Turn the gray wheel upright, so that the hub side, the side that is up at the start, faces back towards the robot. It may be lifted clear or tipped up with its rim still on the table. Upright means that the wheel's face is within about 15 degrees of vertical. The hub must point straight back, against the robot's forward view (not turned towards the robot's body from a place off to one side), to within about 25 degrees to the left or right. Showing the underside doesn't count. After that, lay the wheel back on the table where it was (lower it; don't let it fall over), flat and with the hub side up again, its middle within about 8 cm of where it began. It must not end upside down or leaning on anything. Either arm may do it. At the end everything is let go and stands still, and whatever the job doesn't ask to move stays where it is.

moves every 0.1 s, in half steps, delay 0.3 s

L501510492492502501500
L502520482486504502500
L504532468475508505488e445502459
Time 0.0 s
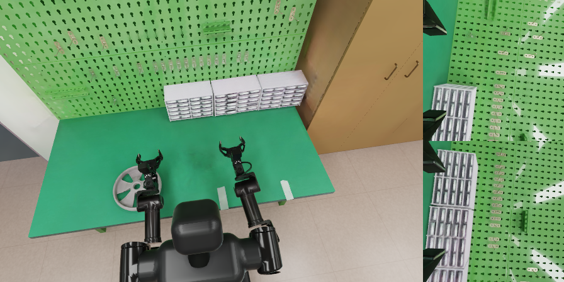C556 R525782451479485597598493520107e556792313 L410787434482488598598489517107e429796293

L507546459467512506488e425498452
L510544455466514512482
L512546453467512510489
L510544455467510508486
L505544456465510508490e441484485
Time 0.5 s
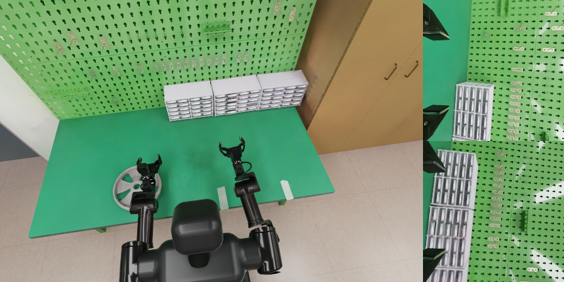C556 R525782451479485597598493520107e556792313 L411796427490512599599496511093e419796287

L504540456467510508486e438482492
L504540456467512510490
L507542457467512508486
L505538460467512506490
L505536462467512506486
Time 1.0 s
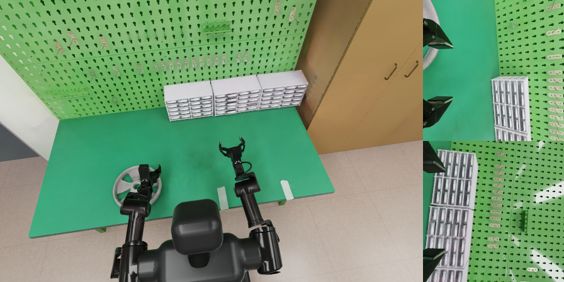C556 R525782451479485597598493520107e556792313 L414809415498543590600504500072e408793283

L503534464469510508490
L507536463469512508490
L508534465469512506495
L502520480481506504500
L502514486485504504500
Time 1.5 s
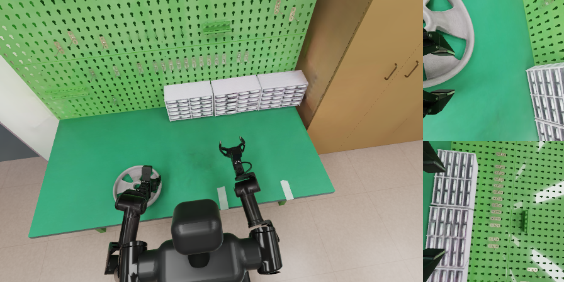C556 R525782451479485597598493520107e556792313 L416821403503569572599508488053e403790287

L502522480483506504500
L502516484486506502500e482484518
L502514486488504502500e480484516
L495510491489502505500
L499510492492504503500
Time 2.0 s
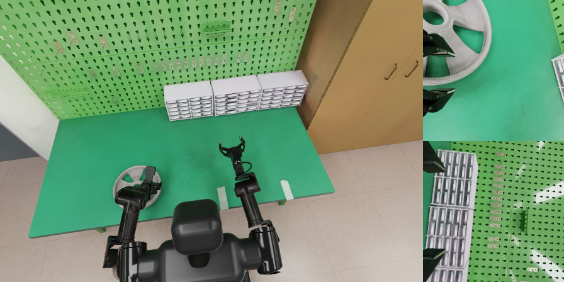C556 R525782451479485597598493520107e556792313 L417827397505580559598508480051e401787292

L501508492492504501500
L501510490492502501500
L501508492492502501500
L503508494494502501500e483486508
Le481486504
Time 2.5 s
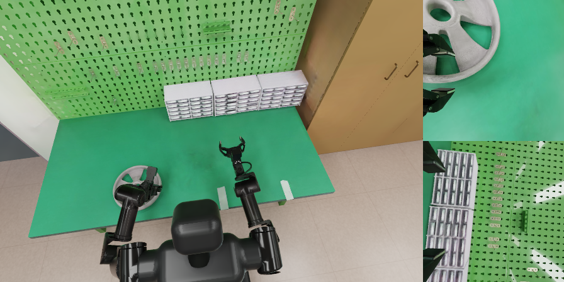C556 R525782451479485597598493520107e556792313 L417829395504585552597509478051e398785295

L492500501
hold
hold
hold
L501504504502498500500
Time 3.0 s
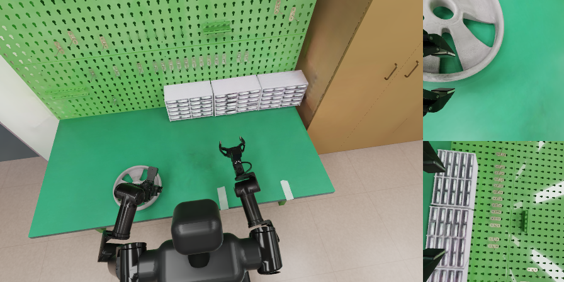C556 R525782451479485597598493520107e556792313 L417831394505587550597508476051e396784296

L503508506502496500500
L506514503500496500500
L506516501498494500500
L506518501e494494503
L506514501498496500500e484490502
L494512503
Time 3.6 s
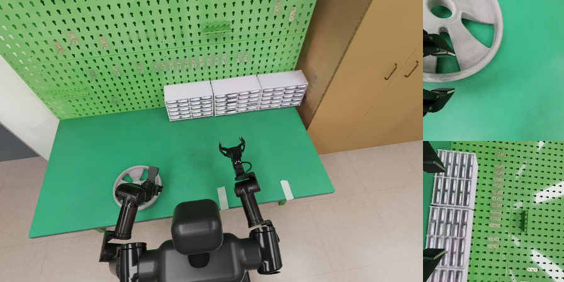C556 R525782451479485597598493520107e556792313 L418832395502586551597509480051e397784296

L501512504502496500500
L502512502
L502516498e488492500
L502516498e482488502
L496512500
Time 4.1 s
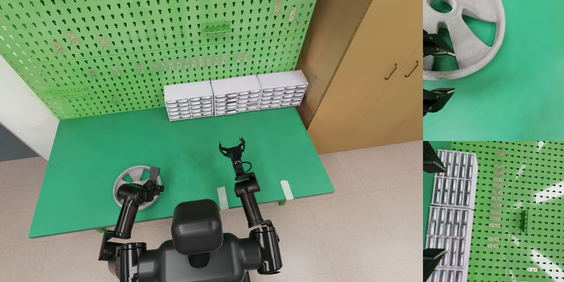C556 R525782451479485597598493520107e556792313 L419835396501586551598509483051e396783297

L500512502498498500500
L498514502
L500510502e486490500
L502510500e482488500
L494514499
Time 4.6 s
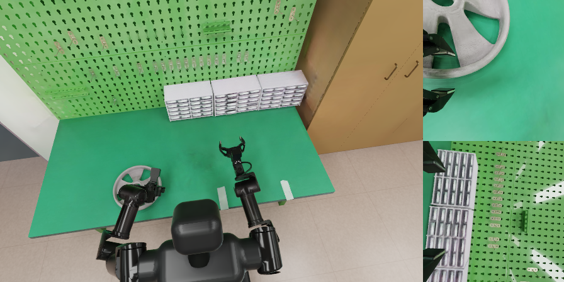C556 R525782451479485597598493520107e556792313 L419838396501586550598509484051e395782297

L498512500
L498512500
L500514500
L500512498
L500514498
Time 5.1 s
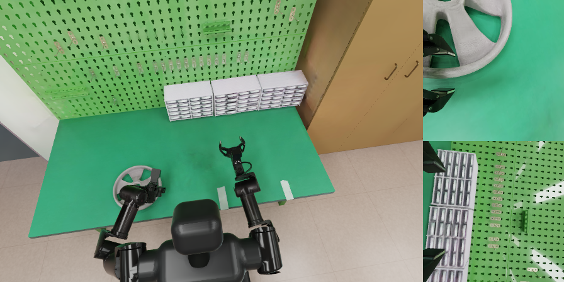C556 R525782451479485597598493520107e556792313 L419841396501586550598509484051e393781297

L498516498e490494499
L499514496e490494499
L496506500500500502460
L500500502502500502460
L498500500500500500462
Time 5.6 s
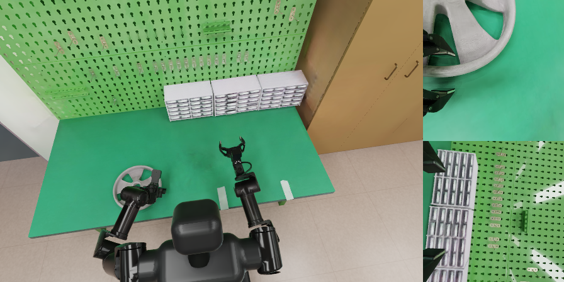C556 R525782451479485597598493520107e556792313 L419844396501587550598508484051e392781297

L502500498500500498480
L500502498500500500482
L500502500500500500482
L500502500500500500482
hold
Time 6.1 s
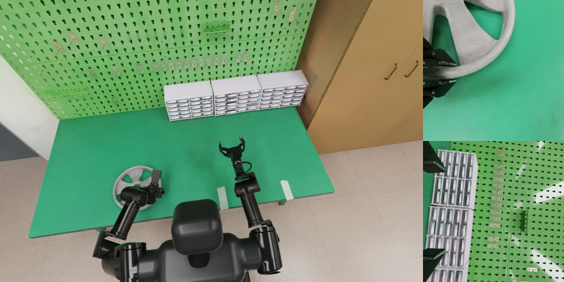C556 R525782451479485597598493520107e556792313 L419844396500586551598509484019e392780297

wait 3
L500490500
L500480500
L500468502506500501490
L499458506514500502490
L495450505522498505490
L493446505526498505490
L494440503533500506490
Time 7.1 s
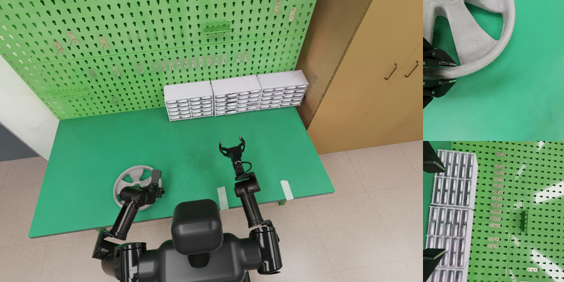C556 R525782451479485597598493520107e556792313 L420839395501585553598509483019e391780294

L494434503539500507490
L496442500540500505490
L498450498538500505490
L497456496537500507490
L499456496539500507490
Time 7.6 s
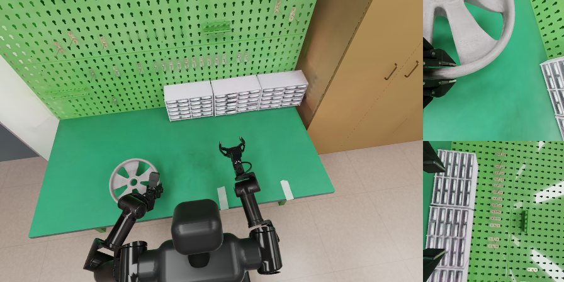C556 R525782451479485597598493520107e556792313 L419824397497564577598518488019e386779282

L501456494538500505490
L503454494538500505490
L500448498537500507490
L498448498537500507490
L498446498540500505490
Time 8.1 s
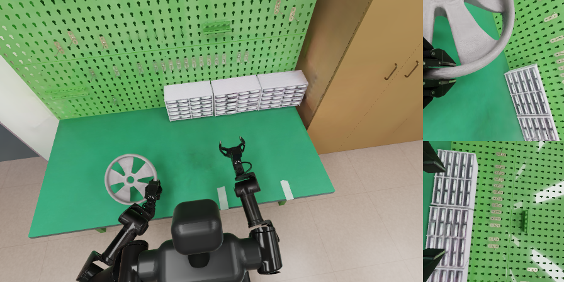C556 R525782451479485597598493520107e556792313 L419811397495532594597526497019e384778270

L498448498540500505490
L498450498538498505490
L498446500538498505490
L500444502540500505490
L498440504542500505490
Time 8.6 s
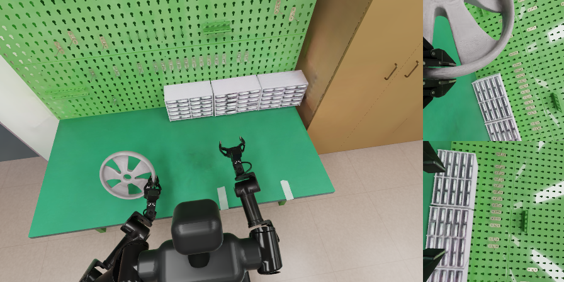C556 R525782451479485597598493520107e556792313 L419798397494497600595530507019e387780266

L496438503542498505490
L498440504540498505490
L500450504532500504490
L498460504524500503490
L498476504514500502490
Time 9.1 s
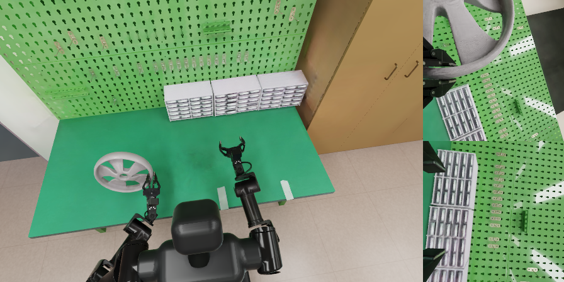C556 R525782451479485597598493520107e556792313 L419784396495462592594531518019e392784269

L500486504506500501490
L500490502
L500490500
L500490500
L500490500
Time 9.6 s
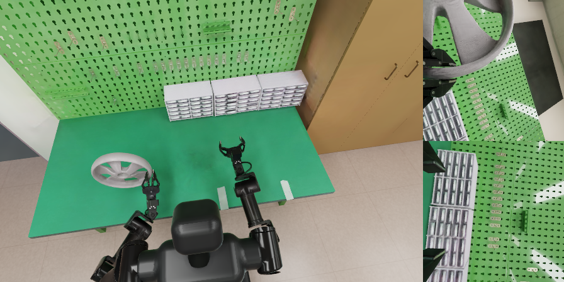C556 R525782451479485597598493520107e556792313 L419780396495454589593530521019e394786272

L500492502
L500494502
L500496500
hold
hold
hold
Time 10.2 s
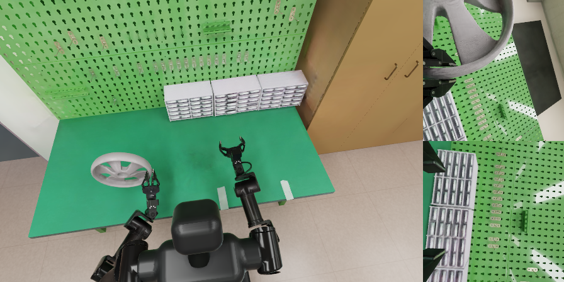C556 R525782451479485597598493520107e556792313 L419779397496453588593530521019e394785272

hold
L500512500492500499490
L500522500484500498490
L500540500472500497490
L500552500462500495490
L502554496460500495490
L504552497462500497490
L504552497462502497490
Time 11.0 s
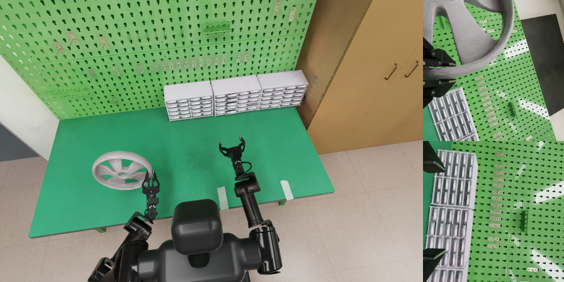C556 R525782451479485597598493520107e556792313 L418787398493470595594530516019e391783269

L502552498462502495490
L500550498462500495490
L500548498462500495490
L502546498464500496490
L500544502464500497490e500502514
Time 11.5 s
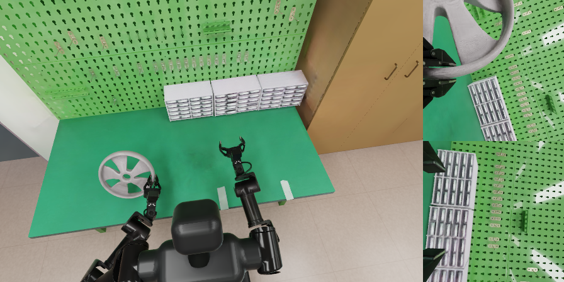C556 R525782451479485597598493520107e556792313 L419801397493507600595530505019e387779266

L500542504464500497490
L497538506466500496490
L499532506466500496490
L497528508464498496490
L497528510466498496490
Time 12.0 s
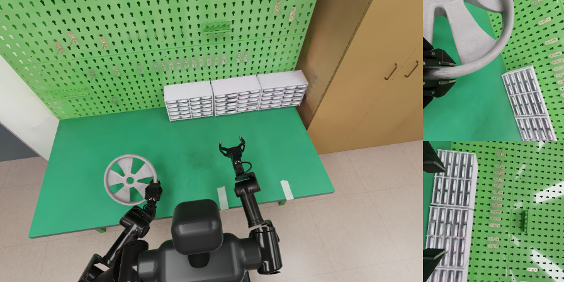C556 R525782451479485597598493520107e556792313 L419816396494542590596526494019e386779271

L495532511466498496490
L495544507464498496490
L495548509466498496490
L497526510480500498490
L501524508484500498490
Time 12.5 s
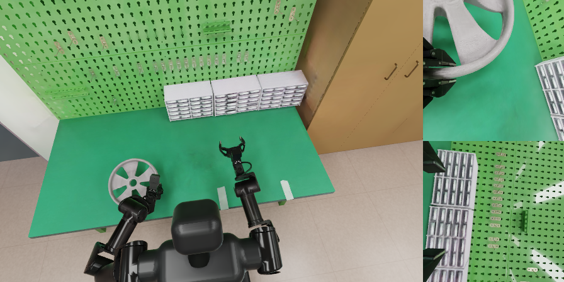C556 R525782451479485597598493520107e556792313 L419828396496571570598518487019e389781283

L502536502482500498490
L502532500484500498490
L502524500488500499490
L502522502492500499490
L502524498492502499490
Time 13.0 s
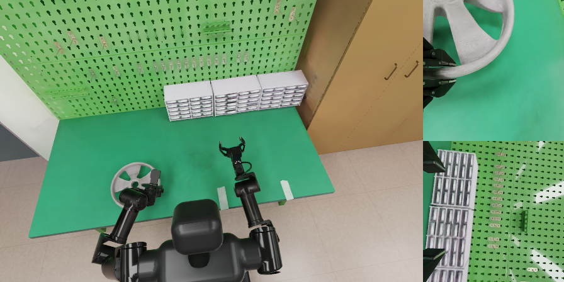C556 R525782451479485597598493520107e556792313 L419837397498582557598513485019e392782293

L500516498
L500512500
L500514500
L502516498
L500514498
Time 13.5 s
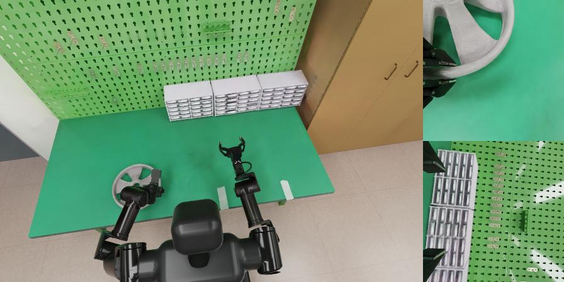C556 R525782451479485597598493520107e556792313 L419841397499585553598512484019e393782296

L500512496e492494503
L500514496e492494503
L500510496
L500508496
L500506496
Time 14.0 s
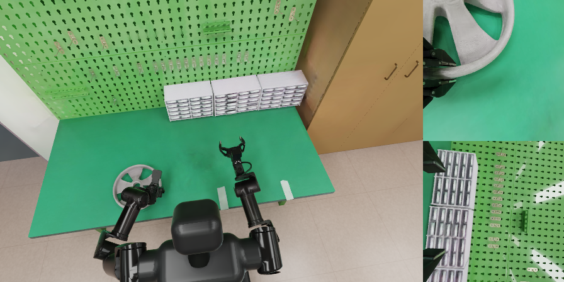C556 R525782451479485597598493520107e556792313 L419843397499585553598512484019e393781296

L501506494
L501506494
L500506496
L500506496
L500504496
L499504496
L499504496
L499504496498500500532
L500502498498500500532
L500500498500500500526
L502498502500500500508
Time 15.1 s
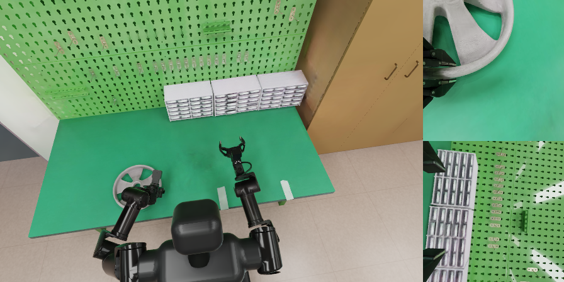C556 R525782451479485597598493520107e556792313 L419844397498585553598512484024e392781296

hold
hold
hold
hold
L502480500
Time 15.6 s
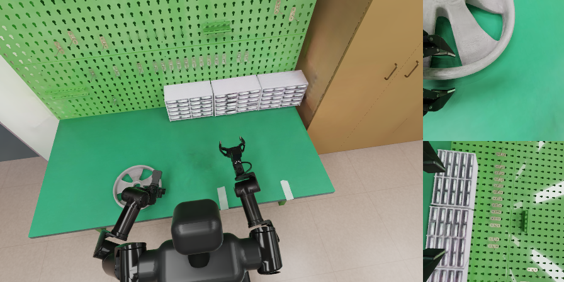C556 R525782451479485597598493520107e556792313 L419844397498585552598512484049e392781296

L500464500
L498438502
L499424496
L499414490
L498412484e484486500
L499428480e474480497
L490444481
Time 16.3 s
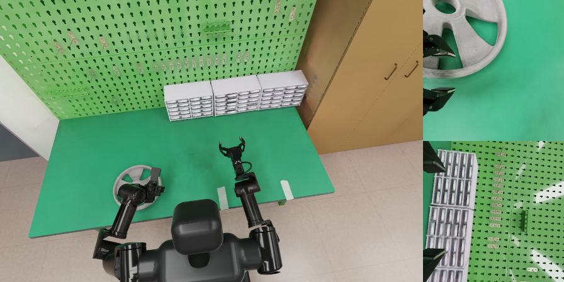C556 R525782451479485597598493520107e556792313 L419829394498586551598512483049e392780297

L495470489
L496490500e491494495
Le493494495
hold
hold
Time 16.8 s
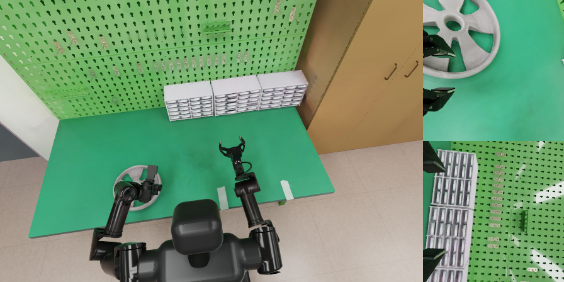C556 R525782451479485597598493520107e556792313 L419818390499585552598511484049e389778297

hold
hold
hold
hold
hold
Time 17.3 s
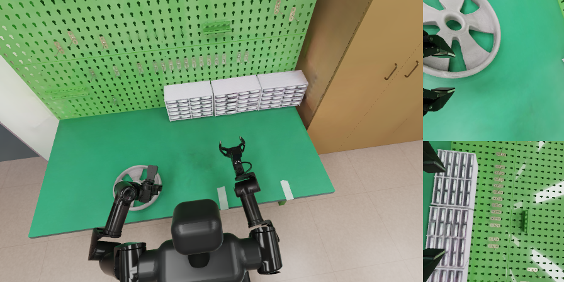C556 R525782451479485597598493520107e556792313 L419818390499585552598512484049e389777297

hold
hold
hold
hold
hold
